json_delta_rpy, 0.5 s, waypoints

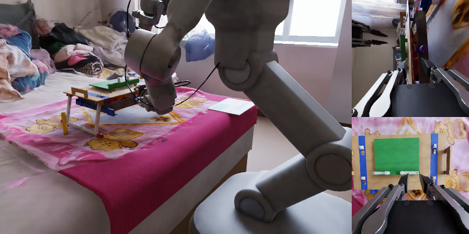R 547 17 254, 35 0 -94, 1 -100 0, 31. L 437 123 150, 91 -39 -16, -18 -2 -98, 35. Camera -461 948 466, 59 -73 -33, -78 -63 0

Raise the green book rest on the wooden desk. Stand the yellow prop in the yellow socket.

{"right": {"position": {"x": -0.5, "y": 41.2, "z": -0.9}, "rotation": {"roll": 0.0, "pitch": 0.1, "yaw": 0.2}, "grip": 0.32}, "left": {"position": {"x": 19.5, "y": 33.7, "z": 47.0}, "rotation": {"roll": -1.4, "pitch": 12.0, "yaw": 5.0}, "grip": 0.36}}
